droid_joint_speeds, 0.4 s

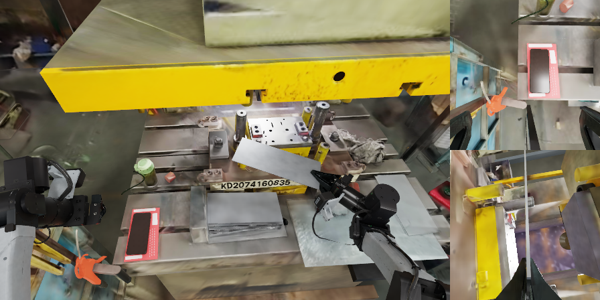R joints -20 77 36 45 -61 -78, 370 -288 273, 75 66 4, 8 -14 99, 2. L joints 14 77 98 -84 6 11, 274 359 308, 46 1 -89, 2 -100 1, 98. Camera -47 9 870, 67 -4 -74, -7 -100 -1

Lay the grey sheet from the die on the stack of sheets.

[0.06, 0.56, 0.04, 0.55, -0.44, 0.06, 1.00, 0.00, 0.00, 0.00, 0.00, 0.00, 0.00, 0.00]
